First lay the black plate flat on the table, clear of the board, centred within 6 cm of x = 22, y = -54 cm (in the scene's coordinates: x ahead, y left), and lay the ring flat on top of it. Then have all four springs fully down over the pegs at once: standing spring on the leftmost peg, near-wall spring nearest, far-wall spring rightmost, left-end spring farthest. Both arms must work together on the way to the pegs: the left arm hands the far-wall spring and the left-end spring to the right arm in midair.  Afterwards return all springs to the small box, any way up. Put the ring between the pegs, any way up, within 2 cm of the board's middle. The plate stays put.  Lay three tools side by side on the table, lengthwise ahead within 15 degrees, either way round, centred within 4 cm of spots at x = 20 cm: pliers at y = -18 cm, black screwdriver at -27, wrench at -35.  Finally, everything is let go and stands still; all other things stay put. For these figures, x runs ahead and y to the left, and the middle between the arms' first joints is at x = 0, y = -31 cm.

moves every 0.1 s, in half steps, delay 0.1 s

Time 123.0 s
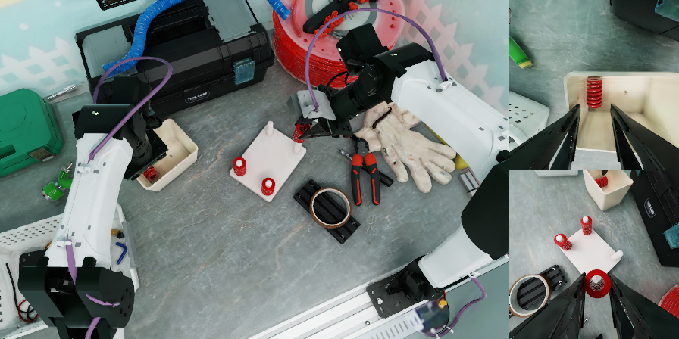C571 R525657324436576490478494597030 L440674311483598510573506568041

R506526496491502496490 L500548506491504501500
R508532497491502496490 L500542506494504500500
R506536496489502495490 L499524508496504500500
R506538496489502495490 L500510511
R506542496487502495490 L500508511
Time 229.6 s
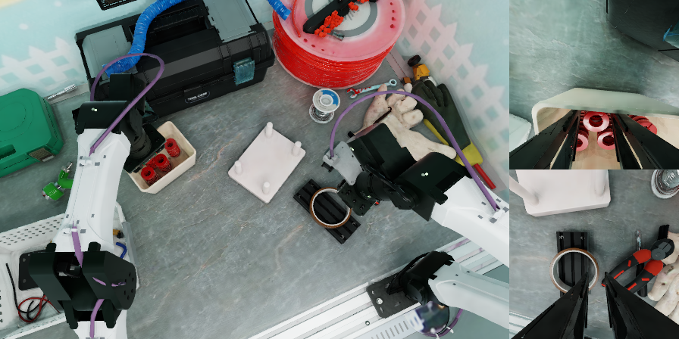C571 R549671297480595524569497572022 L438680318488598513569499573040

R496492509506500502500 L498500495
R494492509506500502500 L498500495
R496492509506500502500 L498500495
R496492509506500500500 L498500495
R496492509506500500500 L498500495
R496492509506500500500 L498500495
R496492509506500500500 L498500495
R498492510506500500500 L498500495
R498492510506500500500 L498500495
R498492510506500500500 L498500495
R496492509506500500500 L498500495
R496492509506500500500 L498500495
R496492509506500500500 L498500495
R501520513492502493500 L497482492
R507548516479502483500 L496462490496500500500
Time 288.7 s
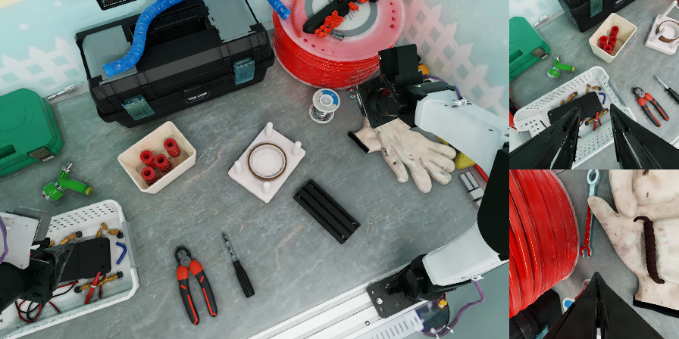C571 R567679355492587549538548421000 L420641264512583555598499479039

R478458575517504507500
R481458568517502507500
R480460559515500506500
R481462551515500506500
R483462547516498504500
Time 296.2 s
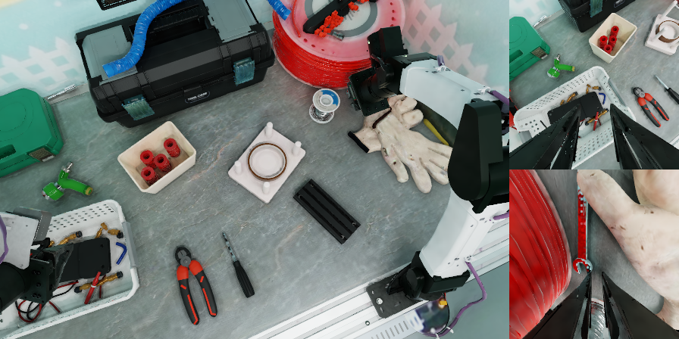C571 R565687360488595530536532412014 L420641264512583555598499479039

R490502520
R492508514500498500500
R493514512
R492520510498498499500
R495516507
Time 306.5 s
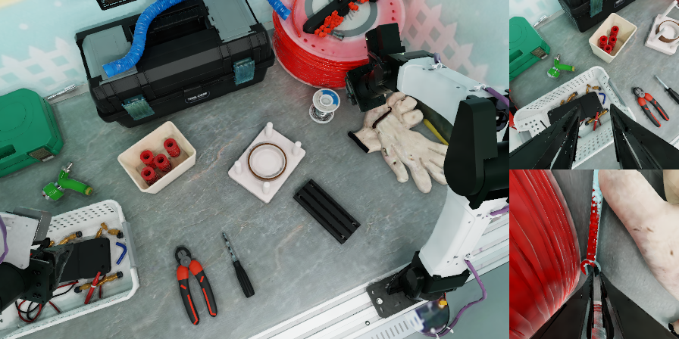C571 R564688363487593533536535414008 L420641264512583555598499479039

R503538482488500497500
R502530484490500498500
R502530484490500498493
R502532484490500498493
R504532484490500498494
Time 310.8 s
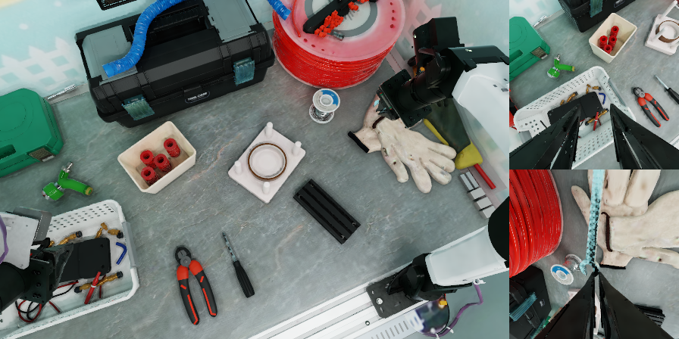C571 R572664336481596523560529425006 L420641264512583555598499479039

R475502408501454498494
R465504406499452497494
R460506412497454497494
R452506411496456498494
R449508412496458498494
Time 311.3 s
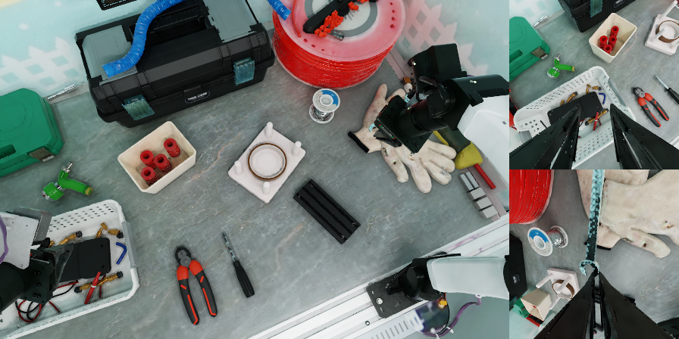C571 R567663322478596519576529442006 L420641264512583555598499479039

R448508410494460498494
R450510406497458492494
R454512406497458486494
R470514419498464484494
R472514421497468486494
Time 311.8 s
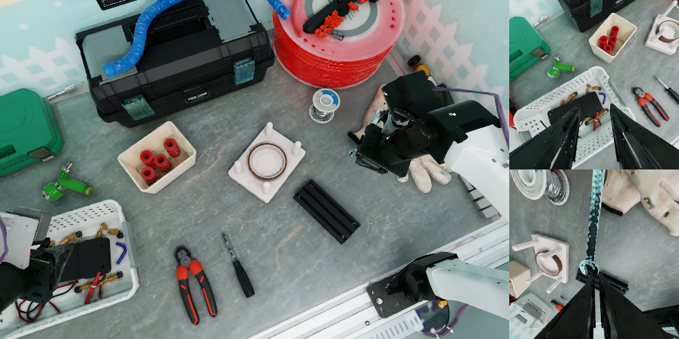C571 R555664306476596512590527465006 L420641264512583555598499479039

R473514424496472488494
R469514423496472490494
R460512417495470491494
R462512420495472491494
R464514423495474491494
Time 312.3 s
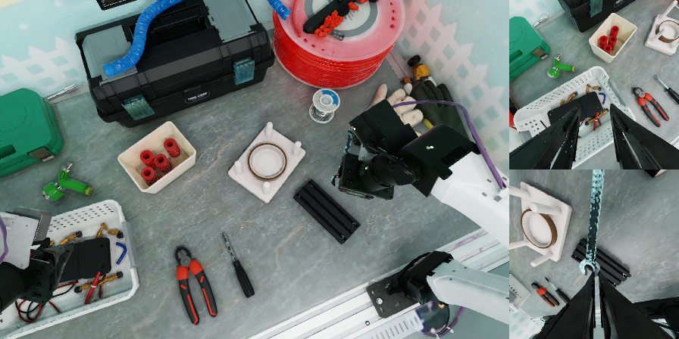C571 R545664292477597507596524486006 L420641264512583555598499479039

R461518426497474492494
R457522431499474493494
R455524436500474494494
R449516440502472494494
R445512445503470497494
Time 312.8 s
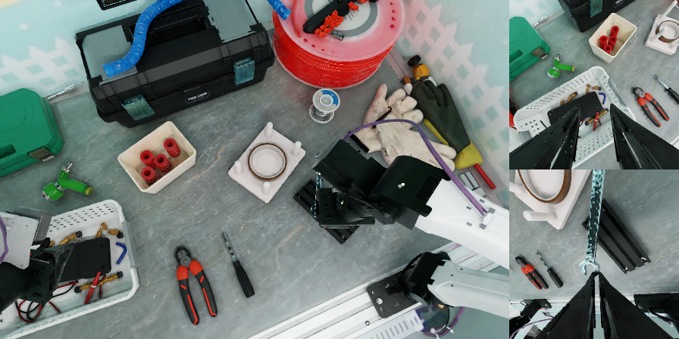C571 R535665278478597501597522509006 L420641264512583555598499479039

R450510454503474497494
R448508453504472500494
R444506451504472500494
R445504456504474502494
R442506451504470502494
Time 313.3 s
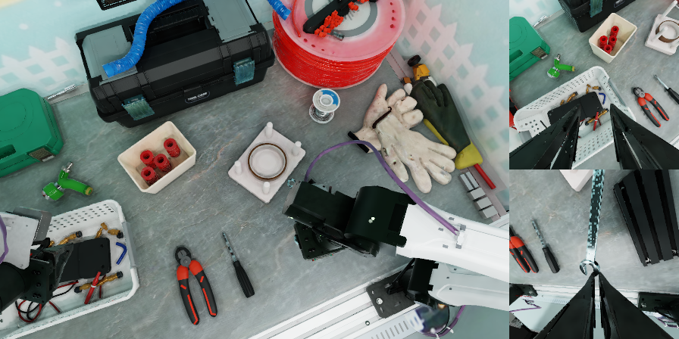C571 R526668265482598495593519531006 L420641264512583555598499479039

R441508448504468502494
R445506454504470502494
R456530458504472500494
R472550469503478499494
R482552480503482497494
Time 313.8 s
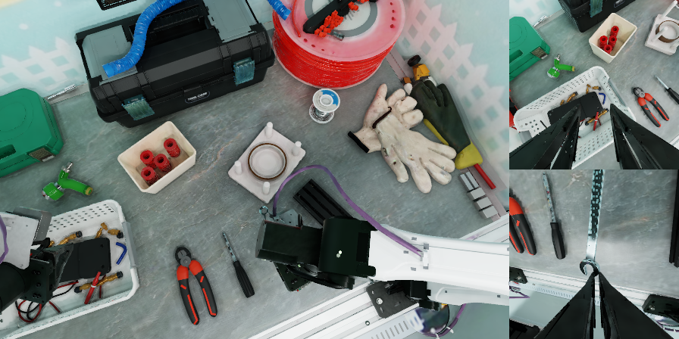C571 R519671255484598492586518547006 L420641264512583555598499479039

R494566489503488497494
R500568496503492497494
R502568501503494499494
R499554502
R497544503
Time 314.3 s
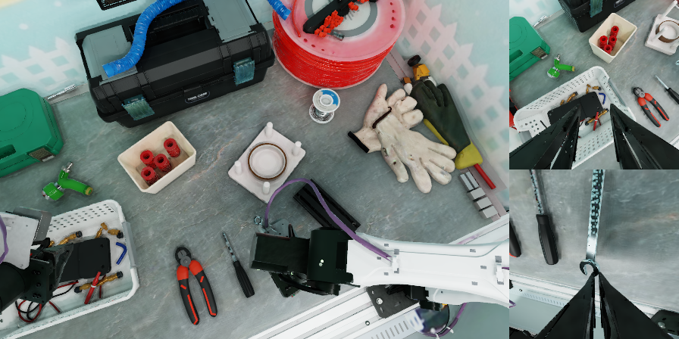C571 R518681253486599491585517550006 L420641264512583555598499479039

R497538503
R501538503
R506540502
R506538500
R505524498499498497494
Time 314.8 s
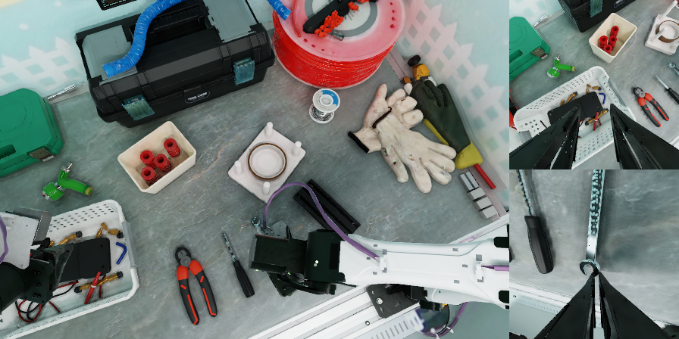C571 R517686253484598491584518550006 L420641264512583555598499479039

R502510494496500500494
R504506495496500498520
R504506495498500499520
R503506497498500499518
R505506498
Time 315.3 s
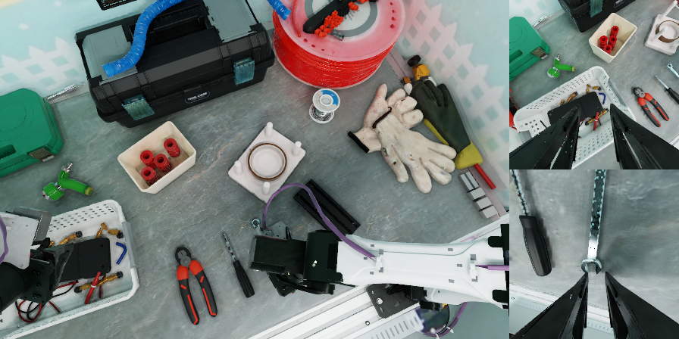C571 R517686253484598491584518550024 L420641264512583555598499479039

R505506498
R505506498
R505506498
R505506498
R505506498
R506506496
R505506498
R505504498
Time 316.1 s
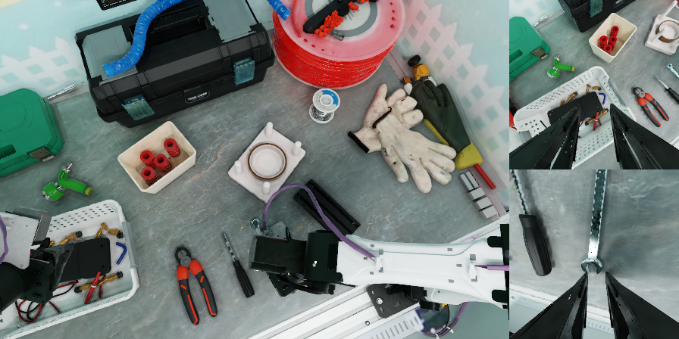C571 R517687253484598490584519550024 L420641264512583555598499479039

R503502499
R504502500
R504504500
R504504502
R503502499
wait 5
R503482503
R504464506
R501422507
R495378507
R475362535513506499500
R467372560523512492500
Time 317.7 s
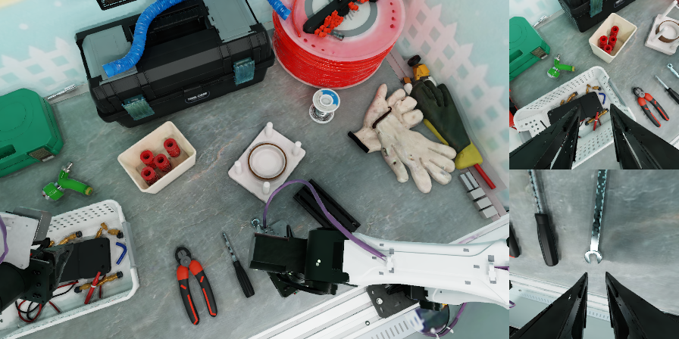C571 R515674253482598490584520550024 L420641264512583555598499479039

R469394582532518481500
R470410596537524474500
R470416600538524470500
R469410602539526473500
R488436571528518479500
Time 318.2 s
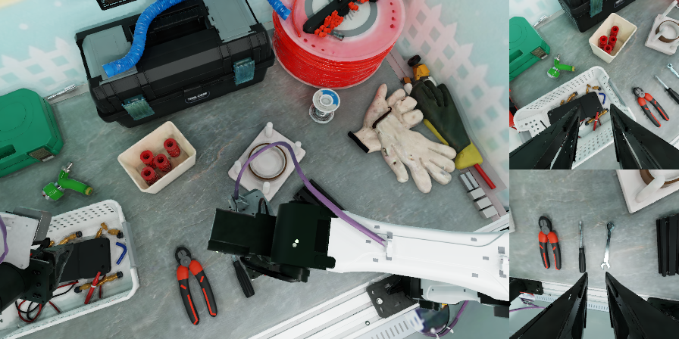C571 R501654267487599509589508545024 L420641264512583555598499479039

R509464541515510485500
R528490516505506487500
R524494510505504489500
R514494512505504493500
R510492513504504495500
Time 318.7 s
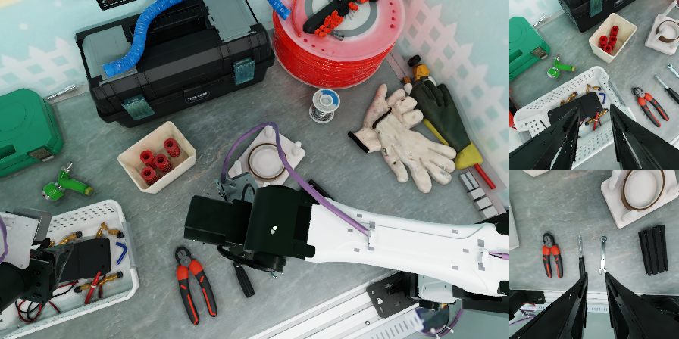C571 R501651270491599514591502542024 L420641264512583555598499479039

R508492512506504496500
R507492514505504498500
R507492514505504498500
R507492514505504498500
R507492514505504498500
R507492514505504498500
R507492514505504498500
R507492514505504498500
R508492512506504496500
R506492511505504498500
R504492510
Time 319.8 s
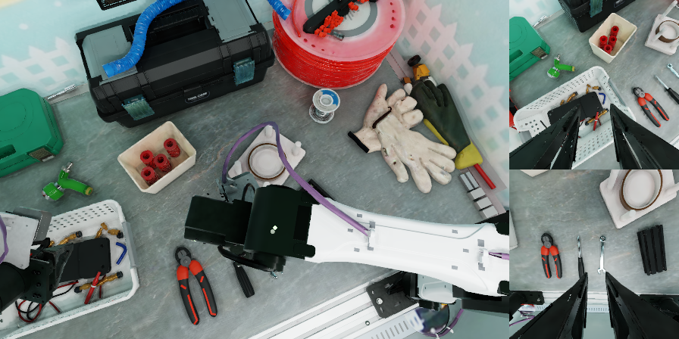C571 R502651270493599515591500542024 L420641264512583555598499479039

R501492509
R501492509
R501492509
R501492509
R498494506
R497496501
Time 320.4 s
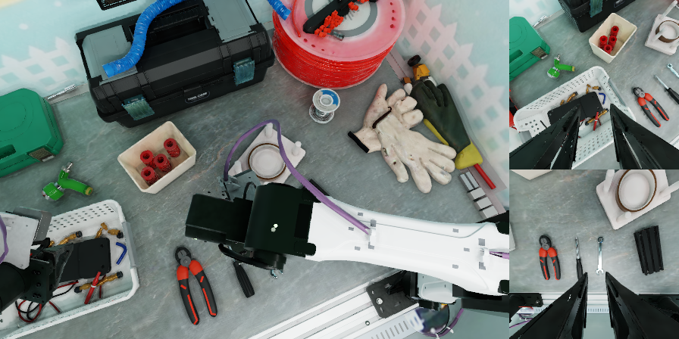C571 R502650272493598516591500541025 L420641264512583555598499479039

hold
hold
hold
hold
hold
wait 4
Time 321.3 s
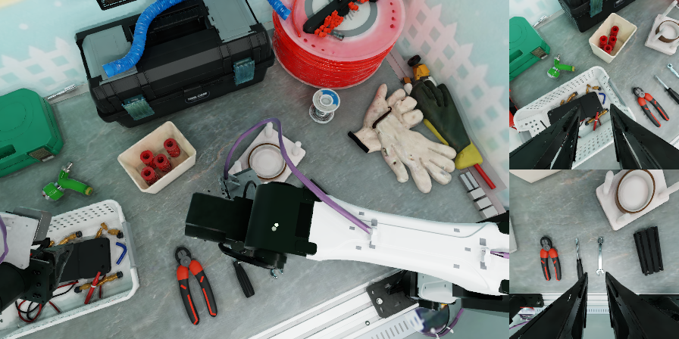C571 R502650272493598516591500540025 L420641264512583555598499479039

hold
hold
hold
hold
hold
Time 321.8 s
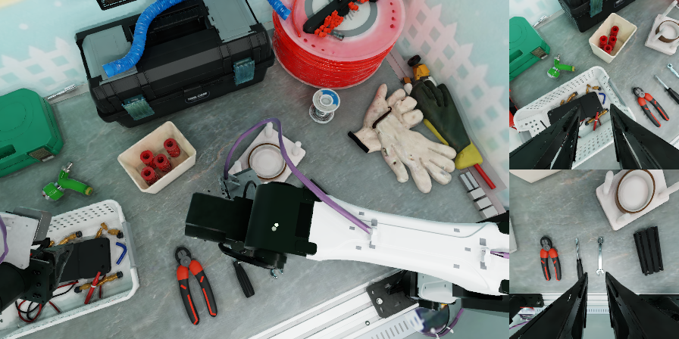C571 R502650272493598516591500540025 L420641264512583555598499479039

hold
hold
hold
hold
hold
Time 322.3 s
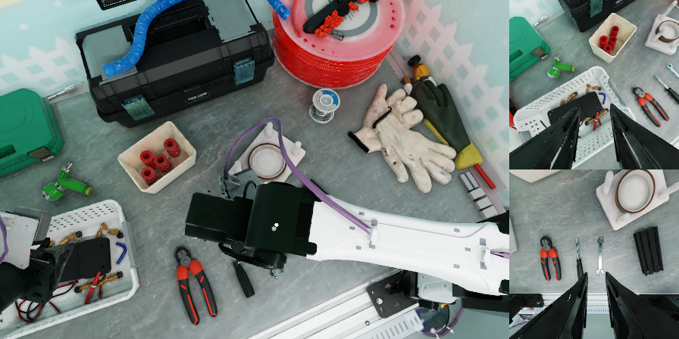C571 R502650272493598516591500540025 L420641264512583555598499479039

done
